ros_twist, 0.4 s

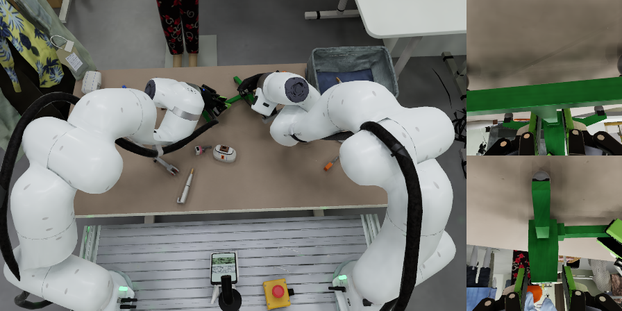R 653 -79 81, 61 32 -72, -47 88 0, 44. L 617 4 26, 33 -63 -71, 89 46 1, 28. Camera -140 -8 1093, 45 -1 -89, -4 -100 -1

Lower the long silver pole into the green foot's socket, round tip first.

right_twist: {linear: {x: -0.026, y: -0.014, z: 0.032}, angular: {x: 0.00, y: 0.00, z: 0.00}}
right_gripper: {position: 0.044}
left_twist: {linear: {x: -0.022, y: 0.043, z: 0.049}, angular: {x: 0.00, y: -0.01, z: -0.01}}
left_gripper: {position: 0.028}
